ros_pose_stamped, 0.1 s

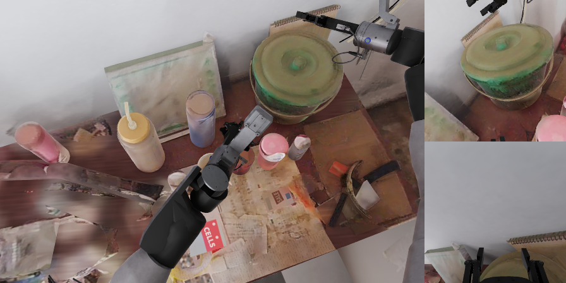R 667 -402 270, 81 49 -32, 18 -73 -66, 56. L 489 -163 155, 61 -58 -54, -78 -57 -27, 5. Camera 179 38 933, 35 -13 -93, -35 -94 0
right_pose: {position: {x: 0.6673, y: -0.4024, z: 0.2702}, orientation: {x: -0.808, y: 0.095, z: -0.461, w: 0.356}}
right_gripper: {position: 0.0562}
left_pose: {position: {x: 0.4891, y: -0.1627, z: 0.1553}, orientation: {x: 0.751, y: -0.454, z: 0.468, w: 0.103}}
left_gripper: {position: 0.0050}

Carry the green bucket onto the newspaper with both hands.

right_pose: {position: {x: 0.6671, y: -0.4602, z: 0.2541}, orientation: {x: -0.763, y: 0.214, z: -0.467, w: 0.392}}
right_gripper: {position: 0.0565}
left_pose: {position: {x: 0.5121, y: -0.1905, z: 0.1483}, orientation: {x: 0.726, y: -0.495, z: 0.471, w: 0.077}}
left_gripper: {position: 0.0042}
